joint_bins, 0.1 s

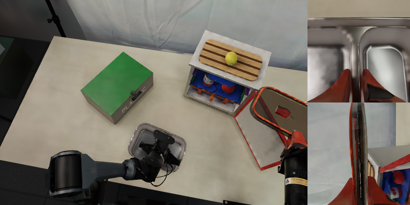R joints 8 31 -43 -20 32 110, 219 -327 375, 96 -17 -22, -22 3 -98, 14. L joints -73 93 -44 49 36 -92, 200 33 85, 53 -15 -83, -28 -96 -1, 13. Camera -19 33 970, 42 7 -90, 17 -99 0

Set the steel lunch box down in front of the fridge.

128 128 128 128 128 128 0 123 129 131 129 124 126 0
